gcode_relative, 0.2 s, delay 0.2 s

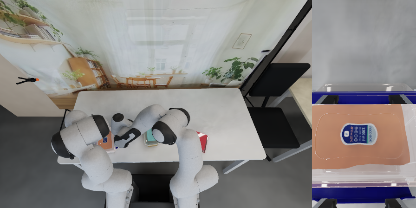R 343 281 100, -3 24 -97, 99 15 0, 49. L 308 455 94, 3 -16 -99, 99 17 0, 50. Camera -148 -40 1255, 57 2 -82, 2 -100 -1

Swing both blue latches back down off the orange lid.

T1 G91 G1 X0.0 Y0.0 Z0.0 A0.0 B0.0 C0.0 S50.4
T2 G91 G1 X-0.4 Y0.0 Z0.0
